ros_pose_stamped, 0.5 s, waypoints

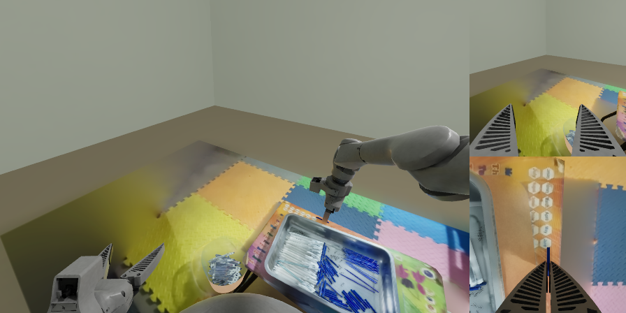R 622 -381 21, 10 -6 -99, 81 -58 12, 4. L 336 271 232, 94 3 -35, 3 -100 -1, 119. Base. Camera 35 25 677, 87 0 -50, 0 -100 1
right_pose: {position: {x: 0.6218, y: -0.3813, z: 0.0212}, orientation: {x: 0.888, y: 0.456, z: 0.029, w: 0.051}}
right_gripper: {position: 0.0036}
left_pose: {position: {x: 0.3356, y: 0.2710, z: 0.2316}, orientation: {x: -0.823, y: -0.008, z: -0.569, w: 0.013}}
left_gripper: {position: 0.1190}
base: {forward: 0.0000, left: 0.0000, turn_left: 0.000}

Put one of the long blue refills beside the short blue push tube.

right_pose: {position: {x: 0.6238, y: -0.3823, z: 0.0203}, orientation: {x: 0.886, y: 0.460, z: 0.028, w: 0.055}}
right_gripper: {position: 0.0186}
left_gripper: {position: 0.1189}
